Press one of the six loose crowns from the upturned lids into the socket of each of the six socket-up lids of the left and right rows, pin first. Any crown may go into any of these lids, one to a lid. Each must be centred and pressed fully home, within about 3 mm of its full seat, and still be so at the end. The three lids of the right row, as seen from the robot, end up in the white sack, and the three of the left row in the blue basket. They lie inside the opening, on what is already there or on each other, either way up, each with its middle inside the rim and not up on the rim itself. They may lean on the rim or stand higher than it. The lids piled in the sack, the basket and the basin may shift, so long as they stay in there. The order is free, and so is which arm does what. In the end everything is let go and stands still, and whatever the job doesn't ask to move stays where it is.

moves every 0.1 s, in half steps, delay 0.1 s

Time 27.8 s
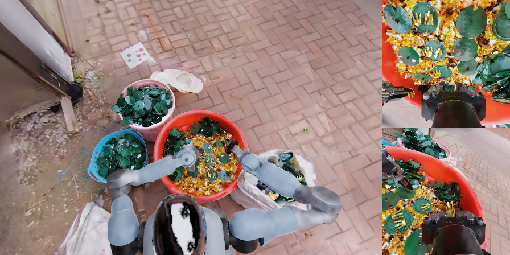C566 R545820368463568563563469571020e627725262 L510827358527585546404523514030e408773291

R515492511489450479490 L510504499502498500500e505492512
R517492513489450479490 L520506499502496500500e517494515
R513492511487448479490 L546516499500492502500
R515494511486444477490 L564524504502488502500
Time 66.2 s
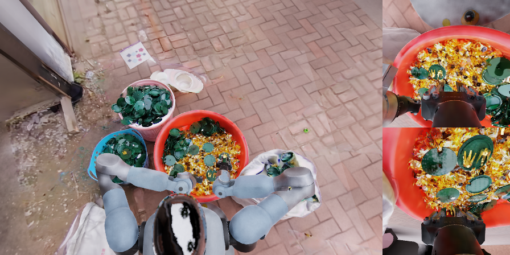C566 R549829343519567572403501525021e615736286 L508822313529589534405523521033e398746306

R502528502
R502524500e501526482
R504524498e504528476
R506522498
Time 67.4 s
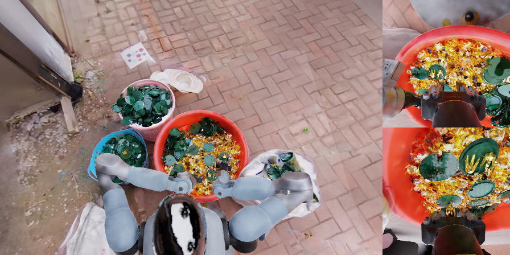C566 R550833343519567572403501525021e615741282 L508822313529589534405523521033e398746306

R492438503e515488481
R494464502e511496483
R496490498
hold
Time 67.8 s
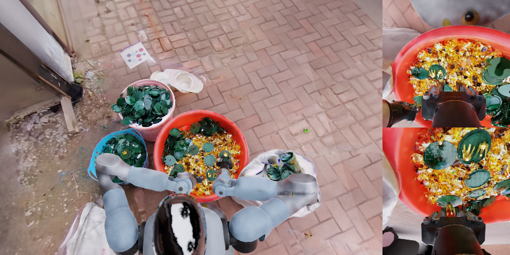C566 R549823343519566572403501525021e618738279 L508822313529589534405523521033e398746306

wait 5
R502482500
R502466500
R516424499502498500490 L512504501
R528396496502494500490 L524510502498498500500e529492520
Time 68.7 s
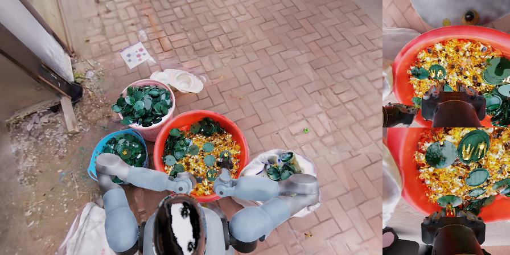C566 R550819342519567571403502525021e620734276 L508822313529589534405523521033e400747307

R548384493504490502490 L556526504496496498500e562508528
R561386488502486502490 L581536510498496498500
R579402483502486500490 L585546508498494498500
R583412484504484502490 L579548511498494498500
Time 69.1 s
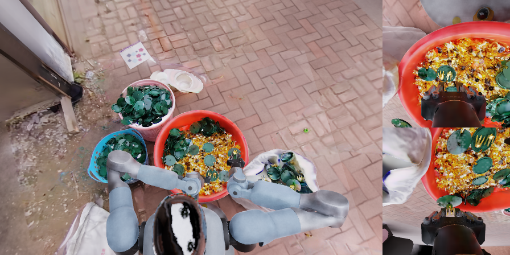C566 R561798340513567573401501516021e629715254 L521827313530590533405525518033e411749311

R591434480502486500490 L555554518500496500491
R593442482502488498490 L534560524500498502491
R593454484502488498490e447404369 L515556521500500502493
R601460485502488498490e439406396 L511544517
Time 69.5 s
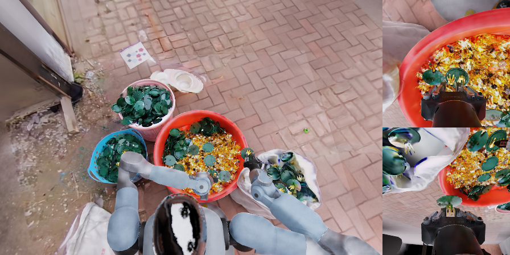C566 R575787336504567574400500505021e627697219 L531836315530590533405526516025e421755311

R609472478500486496490 L505528510
R615474478500486498490 L504514504e501520488
R625484477500486498490 L502506504500500500477e499518488
R635490477500484496490e471452488 L500504502498498500477
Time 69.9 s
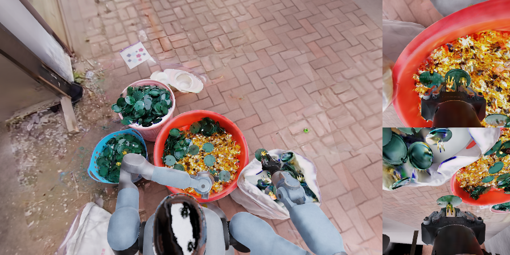C566 R595779332492567574401499490021e615681201 L532842317530590533405526517022e423758309

R642506472500482496490e489460515 L498502502500498500480
R646520468500480496490 L498502504500498500480
R626546471498484498490 L498502502500500500480
R603562479498488498490
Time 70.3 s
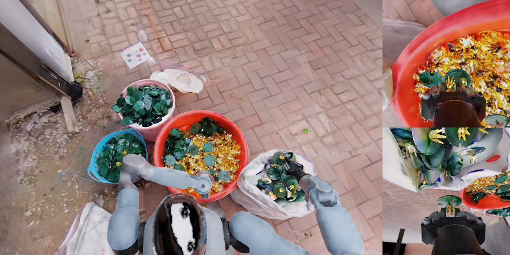C566 R619781327481566572403500474021e614676202 L533842317530590533405526516021e422759309

R557566488498494498490e529514548
R534562492e523508543 Le499514490
R510552493 Le499514490
R508544495
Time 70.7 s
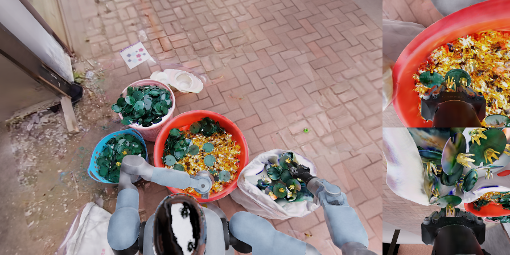C566 R628793325477566571405500469021e619680210 L533842317531590532405526517021e422760308

R514534493
R517528489
R521520487
R508506495
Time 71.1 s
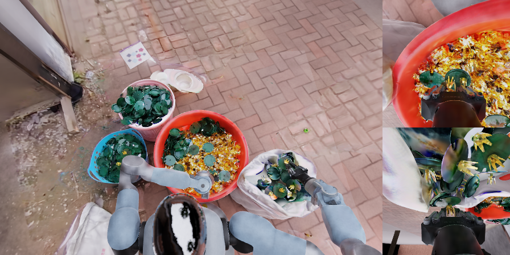C566 R629798325478567571405500470020e621682213 L533842317531590532405526516021e422760308

hold
hold
hold
hold
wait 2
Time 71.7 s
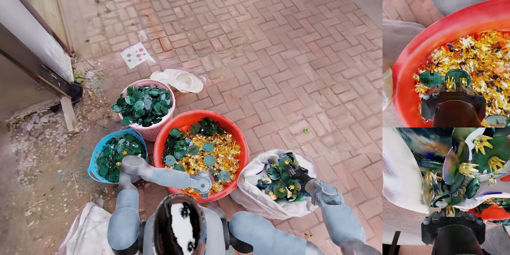C566 R630798325478567571404501470020e621682213 L533842317531590532405526517021e421760307

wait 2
R500500500500500500520 L496484502
R500500500500500500520 L492466505
R500500500500500500517 L493450509489484481490
R500500500500500500506 L493446509477472463490
R496482496 L483456511469466458490
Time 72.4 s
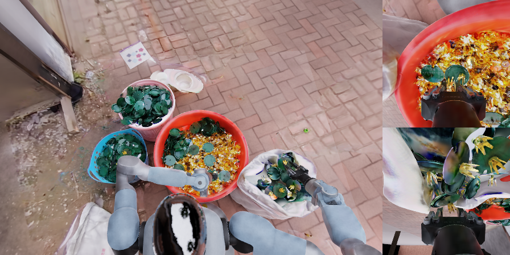C566 R630798325478567571405501470038e621682213 L531837319533589531405531511021e418759307

R494464494 L487460509467464454490
R468446496488504499500 L483466513467460456490
R440438496476508498500 L481472511465462460490
R408444504468508496500 L483474513465462460490
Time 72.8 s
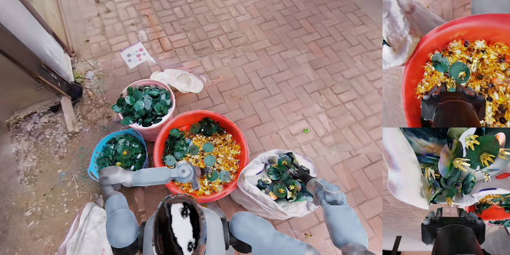C566 R627791323481572567404500473039e618677210 L526830321554582521424558471021e397764292

R396464505462510497500e483454519 L481476517465460462490e452534415
R386480508460508497500e501466546 L479480515463458464490e464534416
R386492504458508495500 L479480517461458465490
R398500505466506496495 L475486522460458469490
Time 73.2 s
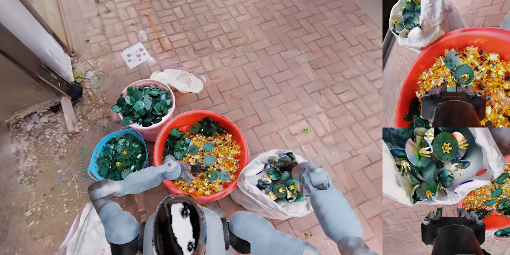C566 R609785323489589545401496484039e615669214 L523826324569570518454562436021e387770276

R414502506474504498495e517490579 L474486524460456471490
R428506505474506498495e511476595 L474486524462454473490
R428514499470504496500 L471488522462454475490
R424518501470504496500 L471490522462454479490
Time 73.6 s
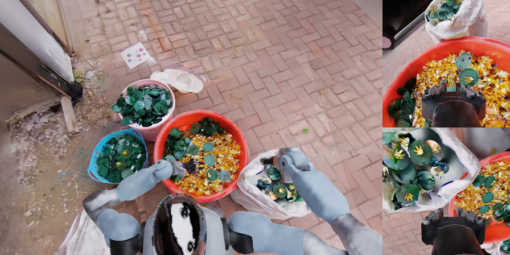C566 R592785324493597525400495492034e618668231 L517824328576561523491544411021e383774263

R428520503470506494500e468446645 L472488524463452481490e511532431
R424524503466508494500e437432667 L474486524465450480490e521536428
R420530503464508494500 L473486522467446482490
R408544504457510493495 L473488522473448488490
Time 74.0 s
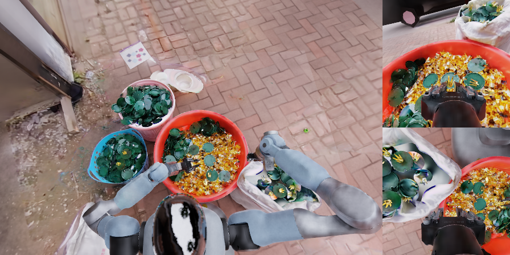C566 R575789324495600502400495500034e610659260 L510824334573560534530517406021e385779251

R396552505453512493495e344476709 L477486520477452490490
R410552508459508493500e357504670 L481488517481458491490
R432548509468506494500 L483490515485460493490
R434554507470508494500 L475496518490456499490
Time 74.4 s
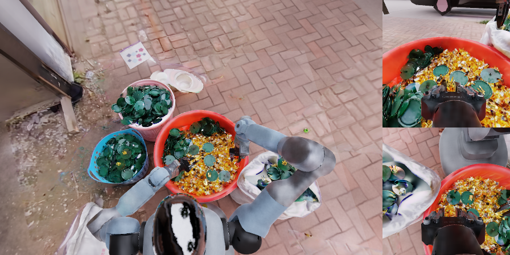C566 R557796324498597475400499508030e586654293 L506824338564562546559499419021e389783243

R418562504466512500500 L479496517492450497490
R412586502462512499500e483668597 L481502515496444494490
R416606502460512497500e456684593 L479506515498440494490e575548455
R434612497468510498500 L483512511499446492490e566538465
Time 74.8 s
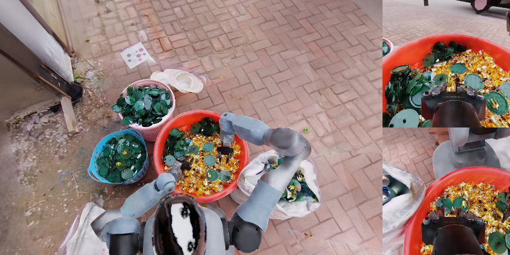C566 R541811324499586449401508515030e587686312 L498826344540564565588495452021e394787241

R458608497480508499500 L489516511503454492490
R482574497492504501500 L492524503504470496490
R490548495 L500526496502484498490
R494518500 L498514500500494498490e497498510
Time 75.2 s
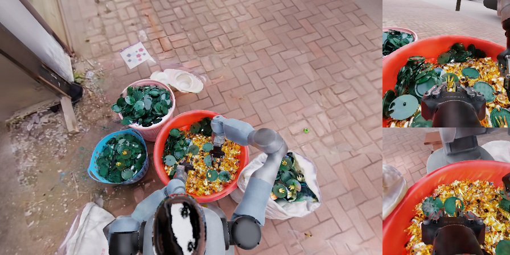C566 R533829323497579439402510518030e581709321 L495830346522562575597492478021e405792236

R498506498 Le489496517
L498490506
L502490502
L502492502
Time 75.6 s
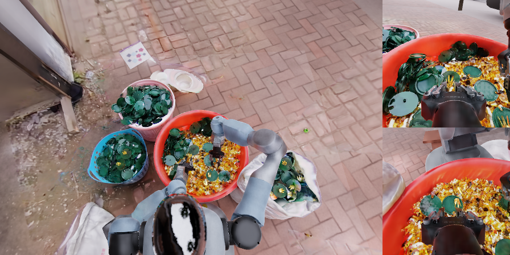C566 R533831323496579439402510518030e581711321 L495831346521562575598491479021e404792237

L502492502
L502492502
L502494502
hold
hold
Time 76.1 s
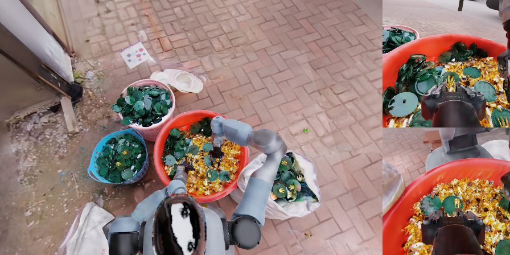C566 R533831323497579439402510518030e581711321 L495831346522562576597491480021e405792237

hold
L503500510
L505500520
L509504545
L514506563e518504563
L513510571e517500571
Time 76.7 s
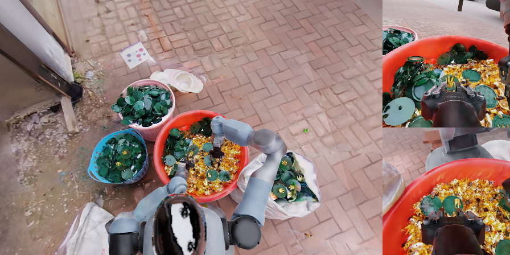C566 R533831323497579439402510518030e581711321 L497830350522562575597490479021e407793240

L513516571
L511528541
L505536516
L502542500e493494517
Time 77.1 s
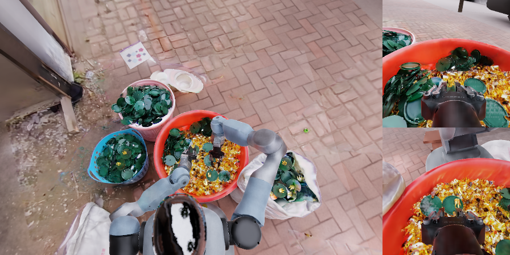C566 R533831323497579439402510518030e581711321 L500832363522561576597490480021e410793251

L502540496e491494515
L498534496
L500532496
L500528496
